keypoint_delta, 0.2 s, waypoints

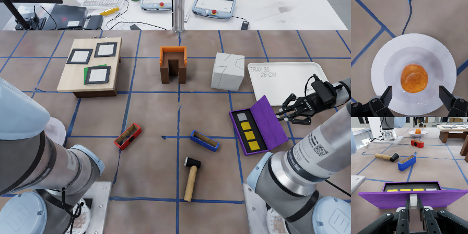R 396 629 352, -84 51 -17, -19 0 98, 15. L -570 621 285, 0 100 0, 72 0 70, 82. Camera 725, -1 87 49, 100 1 0

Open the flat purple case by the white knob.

R509510501489485510493485488 L500500500500500500500500500
